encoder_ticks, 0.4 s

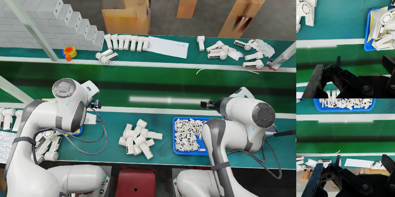R joints -1 -63 -8 -159 -4 127 -7, 355 -339 405, 50 2 -86, -2 100 1, 88. L joints 4 -54 -8 -155 2 116 -5, 335 291 350, 23 15 -96, -6 99 14, 88. Camera 11 -21 1114, 45 0 -89, 3 -100 2
2037,1332,1953,243,2008,3487,1973,88,2095,1438,1953,281,2073,3366,1991,88

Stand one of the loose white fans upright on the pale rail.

2037,1332,1953,243,2008,3487,1973,88,2100,1579,1828,373,2048,3269,1852,88
